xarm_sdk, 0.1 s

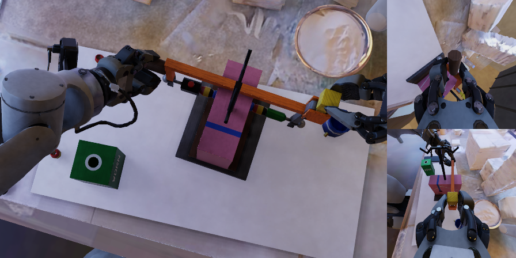R 449 -102 243, -3 92 -38, 100 3 0, 26. L 438 188 130, 68 -33 -66, 71 3 71, 23. Camera 222 25 864, 18 7 -98, 36 -93 0
right.set_servo_cartesian([448.7, -102.1, 243.4, 179.4, -67.4, 92.6])
right.set_gripper_position(185)
left.set_servo_cartesian([438.2, 187.6, 130.0, 133.1, 14.3, 77.3])
left.set_gripper_position(164)

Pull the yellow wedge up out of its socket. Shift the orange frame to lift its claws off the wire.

right.set_servo_cartesian([448.3, -101.8, 246.5, 179.7, -67.7, 92.3])
right.set_gripper_position(0)
left.set_servo_cartesian([438.2, 187.4, 130.0, 133.1, 14.4, 77.4])
left.set_gripper_position(0)
